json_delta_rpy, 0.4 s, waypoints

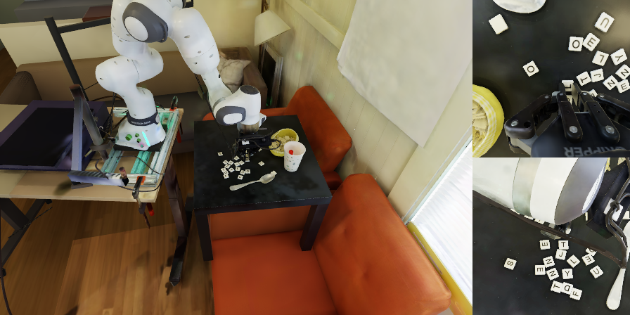R 450 -86 17, 0 0 -100, -98 -20 0, 17. Camera 445 -964 888, -3 71 -70, 100 5 0

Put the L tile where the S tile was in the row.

{"arm": {"position": {"x": 1.2, "y": 0.4, "z": -3.5}, "rotation": {"roll": -0.1, "pitch": 0.2, "yaw": 0.6}, "grip": 0.00}}
